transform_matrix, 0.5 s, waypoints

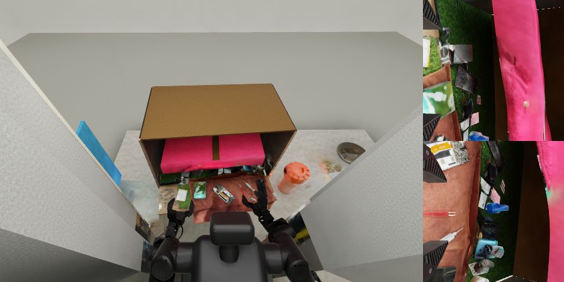R 412 -196 92, 84 28 -47, 31 -95 -3, 82. L 369 241 135, 95 -12 -29, -13 -99 -1, 108. Camera -93 61 1262, 64 0 -77, -1 -100 0
right matrix: 0.452 0.305 0.838 0.412 0.115 -0.952 0.284 -0.196 0.884 -0.032 -0.466 0.092; gripper: 0.082
left matrix: 0.289 -0.129 0.949 0.369 -0.047 -0.992 -0.120 0.241 0.956 -0.010 -0.293 0.135; gripper: 0.108

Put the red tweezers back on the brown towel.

done
